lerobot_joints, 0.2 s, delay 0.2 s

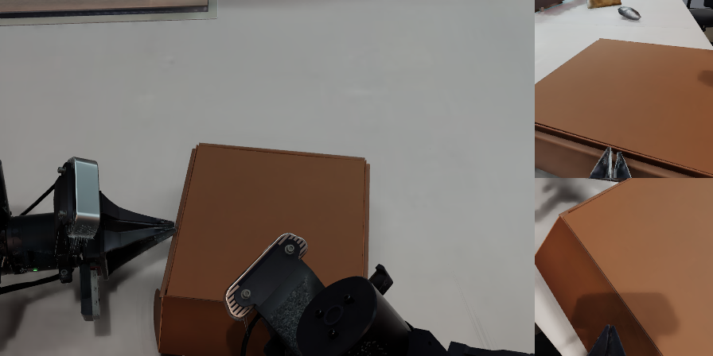R joints 58 85 46 -6 11 9, 235 10 87, 51 48 -71, 69 -72 1, 0. L joints -3 111 44 32 75 37, 350 118 67, 15 -98 -16, -99 -15 0, 0. Camera 76 24 600, 53 -3 -85, -5 -100 0
{"right_j1.pos": 58.2, "right_j2.pos": 84.7, "right_j3.pos": 46.2, "right_j4.pos": -6.4, "right_j5.pos": 11.3, "right_j6.pos": 8.6, "right_grip.pos": 0, "left_j1.pos": -2.8, "left_j2.pos": 111.2, "left_j3.pos": 44.0, "left_j4.pos": 32.3, "left_j5.pos": 75.1, "left_j6.pos": 36.9, "left_grip.pos": 0}

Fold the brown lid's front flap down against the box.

{"right_j1.pos": 64.4, "right_j2.pos": 88.2, "right_j3.pos": 43.6, "right_j4.pos": -3.1, "right_j5.pos": 18.0, "right_j6.pos": 16.5, "right_grip.pos": 0, "left_j1.pos": -3.0, "left_j2.pos": 111.2, "left_j3.pos": 43.7, "left_j4.pos": 31.4, "left_j5.pos": 73.8, "left_j6.pos": 36.9, "left_grip.pos": 0}
